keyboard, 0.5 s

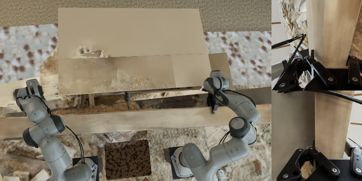R 633 1437 172, 4 54 -84, 3 -84 -54, 68. L -710 1427 96, 15 54 -83, -3 84 55, 66. Camera 1489, 1 97 24, 100 -1 0

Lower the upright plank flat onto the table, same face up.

R> x1
